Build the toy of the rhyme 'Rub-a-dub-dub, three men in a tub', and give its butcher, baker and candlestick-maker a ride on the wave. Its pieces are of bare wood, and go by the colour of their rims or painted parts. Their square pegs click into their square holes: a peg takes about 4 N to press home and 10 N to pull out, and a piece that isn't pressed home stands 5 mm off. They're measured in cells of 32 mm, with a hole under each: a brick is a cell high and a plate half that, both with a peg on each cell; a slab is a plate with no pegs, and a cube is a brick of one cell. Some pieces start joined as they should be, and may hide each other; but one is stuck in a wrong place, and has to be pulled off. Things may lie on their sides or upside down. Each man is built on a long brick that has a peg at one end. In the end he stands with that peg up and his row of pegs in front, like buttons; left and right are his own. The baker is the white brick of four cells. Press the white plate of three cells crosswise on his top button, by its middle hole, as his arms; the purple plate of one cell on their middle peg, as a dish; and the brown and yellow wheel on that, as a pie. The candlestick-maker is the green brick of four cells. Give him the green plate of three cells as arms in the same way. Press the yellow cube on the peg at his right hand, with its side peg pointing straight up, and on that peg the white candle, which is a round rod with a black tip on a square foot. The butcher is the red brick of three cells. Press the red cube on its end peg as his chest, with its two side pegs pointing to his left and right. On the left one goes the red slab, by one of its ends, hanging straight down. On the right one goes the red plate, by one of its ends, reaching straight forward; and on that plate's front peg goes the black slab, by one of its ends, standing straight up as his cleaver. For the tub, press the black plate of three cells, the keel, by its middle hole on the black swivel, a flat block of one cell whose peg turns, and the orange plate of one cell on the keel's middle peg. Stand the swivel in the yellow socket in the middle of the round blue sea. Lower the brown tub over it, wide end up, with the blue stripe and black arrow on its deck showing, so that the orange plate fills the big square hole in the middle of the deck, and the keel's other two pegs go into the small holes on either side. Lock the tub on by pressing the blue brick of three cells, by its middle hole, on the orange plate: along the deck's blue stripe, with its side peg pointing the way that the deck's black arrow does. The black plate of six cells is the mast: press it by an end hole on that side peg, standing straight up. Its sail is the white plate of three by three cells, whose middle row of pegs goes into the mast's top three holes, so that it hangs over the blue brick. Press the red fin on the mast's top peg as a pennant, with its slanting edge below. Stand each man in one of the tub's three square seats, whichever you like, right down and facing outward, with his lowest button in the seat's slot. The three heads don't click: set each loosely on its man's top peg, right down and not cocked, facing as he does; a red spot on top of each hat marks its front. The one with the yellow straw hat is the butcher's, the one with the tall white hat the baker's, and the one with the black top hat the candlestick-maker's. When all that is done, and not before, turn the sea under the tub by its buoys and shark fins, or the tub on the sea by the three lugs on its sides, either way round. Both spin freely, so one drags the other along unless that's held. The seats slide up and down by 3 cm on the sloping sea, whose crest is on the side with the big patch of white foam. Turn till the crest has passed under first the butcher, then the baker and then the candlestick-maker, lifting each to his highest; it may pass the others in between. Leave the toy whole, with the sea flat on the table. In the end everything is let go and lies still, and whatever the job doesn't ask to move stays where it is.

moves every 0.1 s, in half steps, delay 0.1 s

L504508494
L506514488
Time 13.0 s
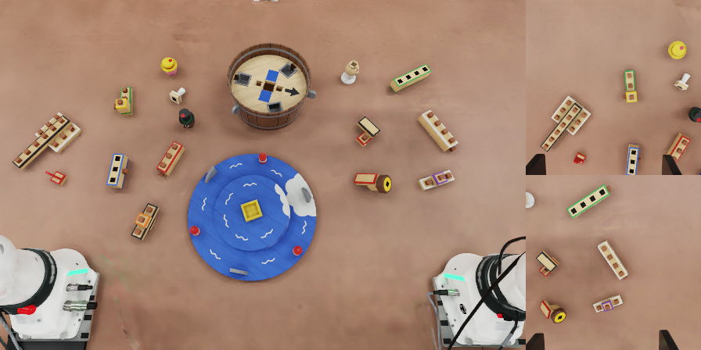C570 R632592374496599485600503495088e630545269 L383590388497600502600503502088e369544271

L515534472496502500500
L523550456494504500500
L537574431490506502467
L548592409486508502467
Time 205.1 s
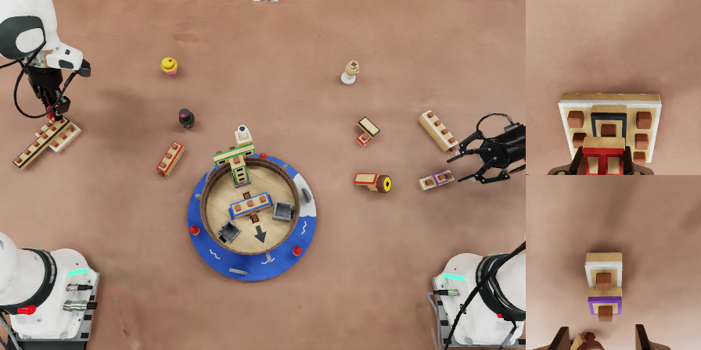C570 R626698322433571478531500405055e648549276 L346699368469587461579500439030e360559305

L504500496
L504502494
L502502496
L502502496
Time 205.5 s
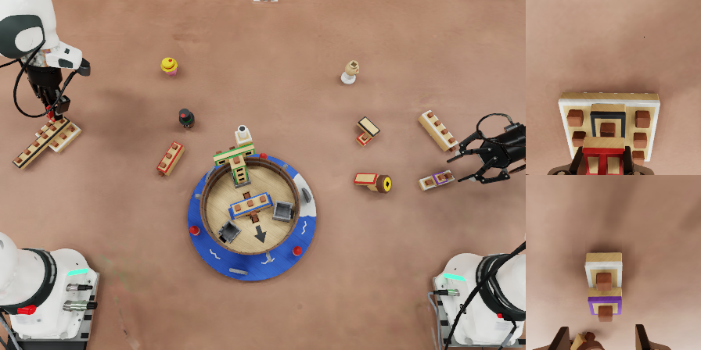C570 R626698322433571478531500405055e648549276 L347698368470587461579500439030e360559305

L500502496
hold
hold
hold
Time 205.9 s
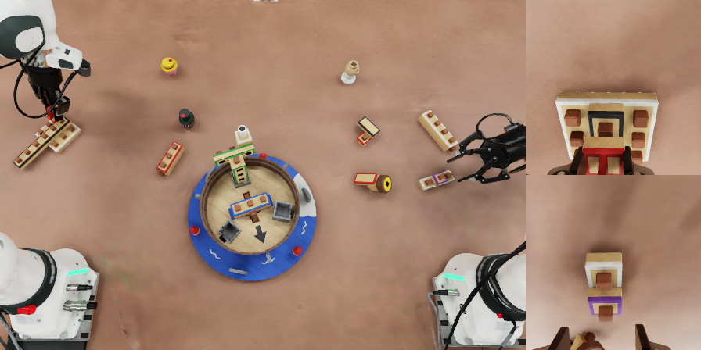C570 R626698322433571478531500405055e648549276 L347699367470587461579500439030e360559305

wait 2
L500502502
L500506504
L500508504
L500512504
L500512504
L500512504
L500512506
L500512506
L500512506
L500512504
L498512504
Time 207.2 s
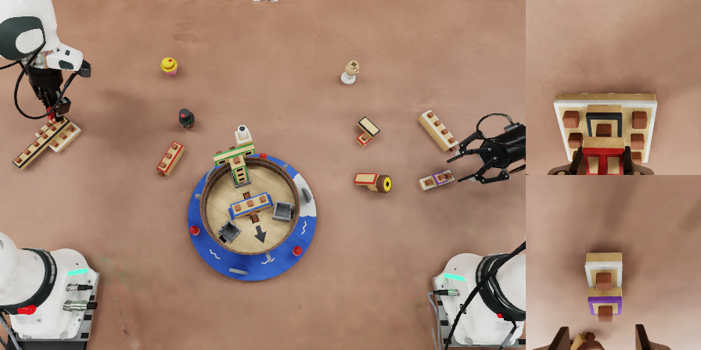C570 R626698322433571478531500405055e648549276 L347699367470587461579500439030e360559305

L498512504
L498510504
L498508504
L496504506
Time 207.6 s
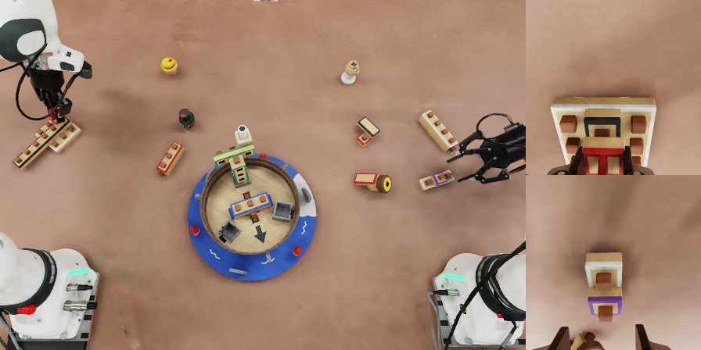C570 R626698322433571478531500405055e648549276 L347701367471587461579499439030e360559305

L496502506
L496502506
L496504506
L496504506
L496506506
L496510506
L498512506
L498512506
L498512506
L498512506
L498512506
L498512506
L498512506
L498512506
L498512504
L498512504
L498512504
L498512504
L498512504
L498512504
L498504504
L498496502
L498484502
L500472500
L500466500
L500458498
L500466496
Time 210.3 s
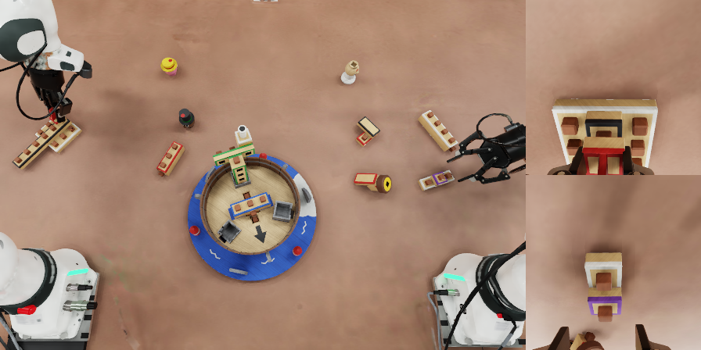C570 R626698322433571478531500405055e648549276 L347701367471588461579499439030e360560305

L498472494
L500476492
L498482492
L498486494
L498486494
L498486494
L498486494
L498486494
L498486494
L498486494
L498488496
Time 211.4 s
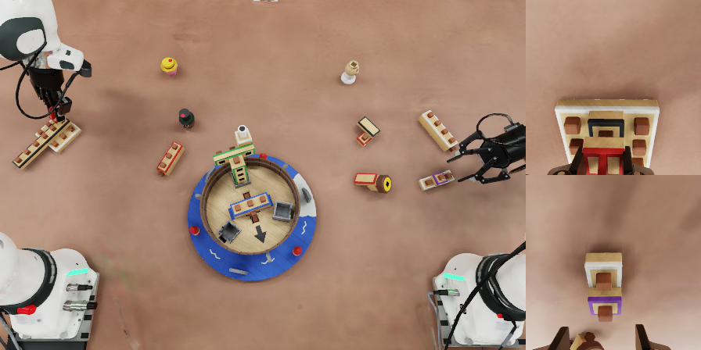C570 R626698322433571478531500405055e648549276 L347700368471587461579499439030e360560305

L498488498
L500488498
L500492500
L502494498
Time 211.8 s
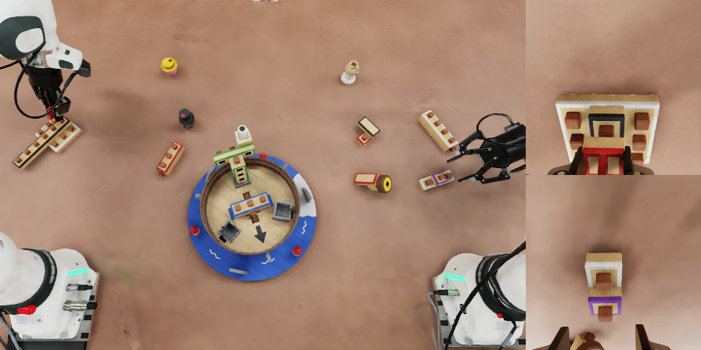C570 R626698322433571478531500405055e647549276 L347699367470587461579500439030e360559305

hold
L504502496
L504504496
L502504496
L502504496
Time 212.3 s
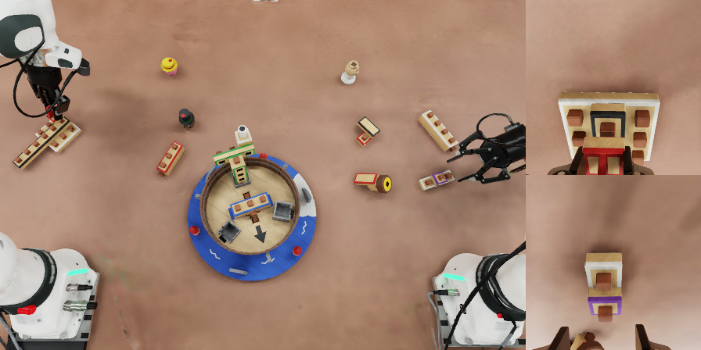C570 R626698322433571478531500405055e647549276 L347698368470587461579500439030e360559304

L500502496
hold
hold
hold
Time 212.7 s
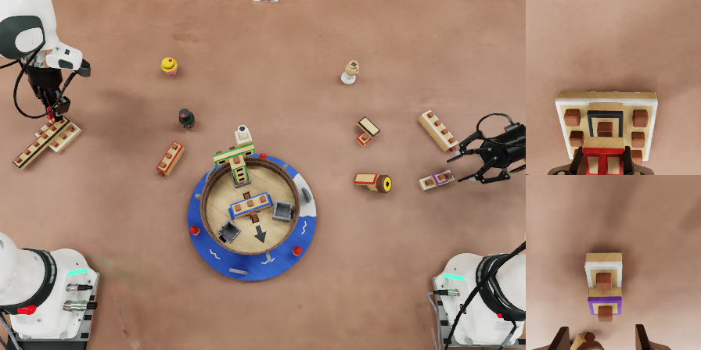C570 R626698322433571478531500405055e647549276 L347699367470587461579500439030e360559305

hold
L500504504
L500506506
L500510506
L500512506
L500512506
L500512506
L500514506
L500514506
L500514506
L498514506
L498514506
L496510506
L496506506
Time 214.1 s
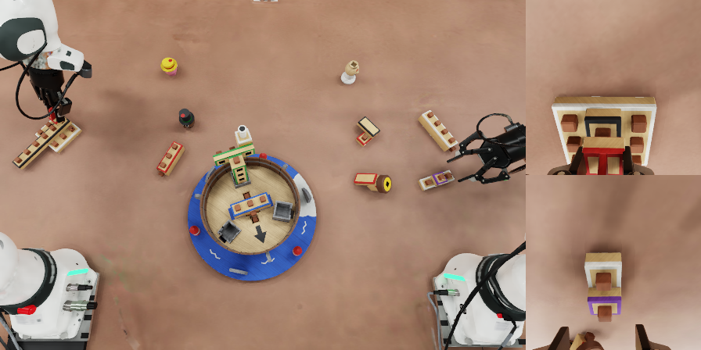C570 R626698321433571478531500405055e647549276 L347700367471587461579499439030e360559305

L494502506
L494500506
L496502506
L498502504
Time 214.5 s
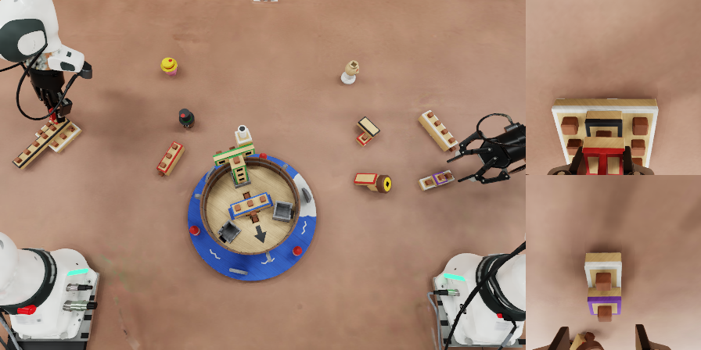C570 R626698321433571478531500405055e647549276 L347701367471587461579499439030e360560306

L500504504
L500504502
L500506500
L500508500
L502512500
L502512500
L502512500
L502512500
L502512500
L502512500
L502512500
L500512500
L500512500
L500512500
L500512500
L500512500
L500512500
L500512500
L500504500
L500496500
L500484500
L500472500
L500466500
